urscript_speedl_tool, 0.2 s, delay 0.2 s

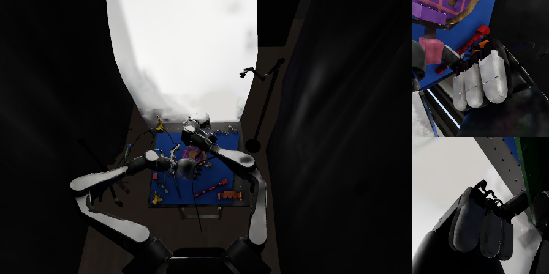R -34 1107 711, -38 91 15, -35 1 -94, 4, tips 47 88 63, 48 58 68, 27 75 4, 40 74 -11, 54 71 -26. L -86 1121 500, -2 100 -9, 95 -1 -30, 21, tips 31 -98 70, 28 -53 73, 13 -73 13, 26 -76 -3, 41 -77 -15. Camera 1206, 0 85 53, 100 0 0

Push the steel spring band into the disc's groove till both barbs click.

speedl(in_tool([-0.002, 0.003, -0.002, 0.01, 0.03, 0.00]), a=5) # right
rq_move(255) # right
set_thumb([0.000, 0.000, 0.000]) # right
set_index([0.000, 0.000, 0.000]) # right
set_middle([0.000, 0.000, 0.000]) # right
set_ring([0.000, 0.000, 0.000]) # right
set_little([0.000, 0.000, 0.000]) # right
speedl(in_tool([0.005, -0.006, -0.003, 0.01, 0.00, -0.01]), a=5) # left
rq_move(255) # left
set_thumb([0.000, 0.000, 0.000]) # left
set_index([0.000, 0.000, 0.000]) # left
set_middle([0.000, 0.000, 0.000]) # left
set_ring([0.000, 0.000, 0.000]) # left
set_little([0.000, 0.000, 0.000]) # left
